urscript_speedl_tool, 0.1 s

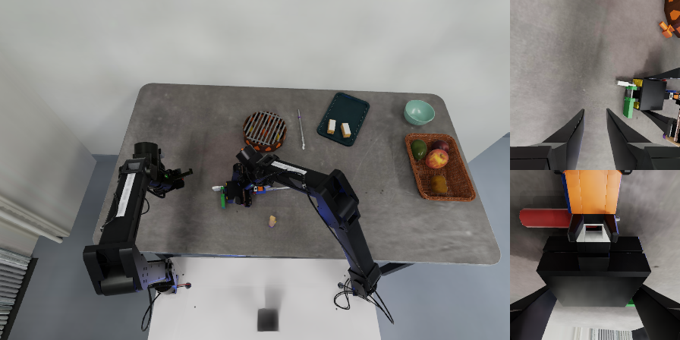R -60 950 445, -50 87 2, 9 7 -99, 76. L -232 839 414, 26 91 32, 93 -33 18, 22. Camera 979, 2 87 49, 100 -2 0

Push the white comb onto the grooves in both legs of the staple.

speedl(in_tool([-0.011, 0.014, -0.029, -0.10, 0.01, 0.08]), a=5) # right
rq_move(154) # right
speedl(in_tool([0.000, 0.000, 0.000, 0.00, 0.00, 0.00]), a=5) # left
rq_move(188) # left
